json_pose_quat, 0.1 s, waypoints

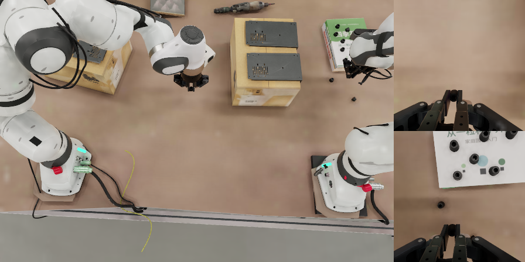R 378 -573 98, 0 1 -100, 5 -100 -1, 15. L 294 63 77, 1 1 -100, 4 -100 -1, 16. Camera -278 22 1205, 33 1 -94, 5 -100 1
{"right": {"position": [0.378, -0.573, 0.098], "rotation": [0.005, -1.000, -0.023, -0.001], "gripper": 0.015}, "left": {"position": [0.294, 0.063, 0.077], "rotation": [0.003, -1.000, -0.018, -0.005], "gripper": 0.016}}

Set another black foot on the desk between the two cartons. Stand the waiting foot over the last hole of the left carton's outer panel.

{"right": {"position": [0.368, -0.545, 0.127], "rotation": [-0.001, -1.000, -0.009, 0.002], "gripper": 0.000}, "left": {"position": [0.297, 0.091, 0.096], "rotation": [-0.003, -1.000, -0.011, 0.001], "gripper": 0.000}}
